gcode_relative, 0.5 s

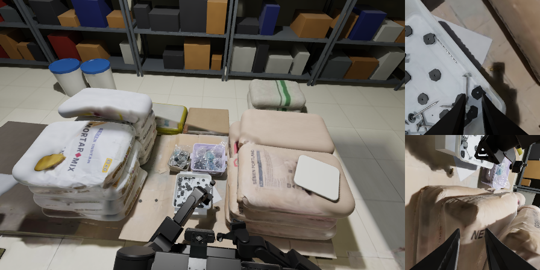R 274 -160 212, 76 16 -63, 61 17 78, 31. L 461 -15 66, 32 -25 -92, -60 -80 1, 20. Camera -86 -7 1218, 68 4 -73, 9 -100 3

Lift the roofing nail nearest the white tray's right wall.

T1 G91 G1 X0.6 Y2.9 Z-3.4 A0.2 B-0.5 C0.1 S30.0
T2 G91 G1 X0.9 Y-0.9 Z-11.2 A0.2 B0.1 C0.1 S19.6
